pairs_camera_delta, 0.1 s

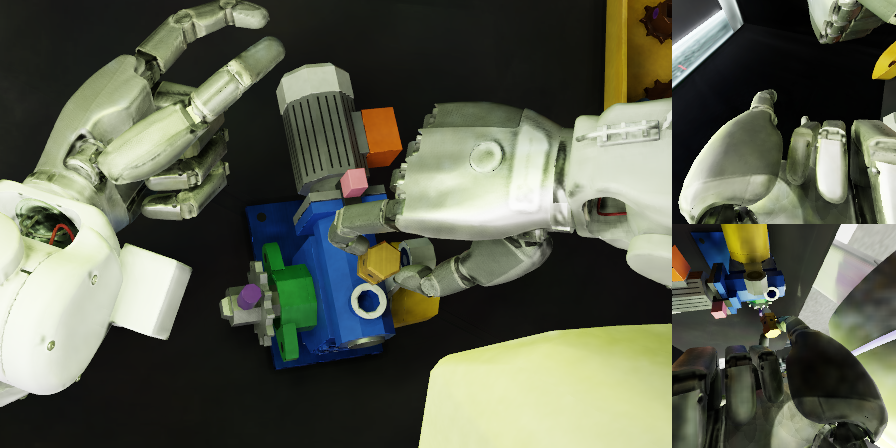R 34 26 731, -38 39 84, 79 61 8, 24, tips -46 -82 197, -43 -113 197, -22 -77 100, -1 -79 92, 17 -86 81. L -45 -107 646, 93 -37 0, -17 -43 89, 62, tips -55 63 199, -53 136 200, -21 76 100, 0 78 94, 19 84 83. Camera 900, 24 -29 -93

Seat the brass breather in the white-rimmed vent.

R: position x=+4 y=+16 z=+16 rotation rx=-4.8 ry=-0.9 rz=-0.4 grip=-23 thumb thumb_x=+0 thumb_y=+0 thumb_z=+0 index index_x=+0 index_y=+0 index_z=+0 ring ring_x=+0 ring_y=+0 ring_z=+0 | L: position x=+0 y=-1 z=+1 rotation rx=+0.0 ry=-0.2 rz=-0.1 grip=+3 middle middle_x=+0 middle_y=+0 middle_z=+0
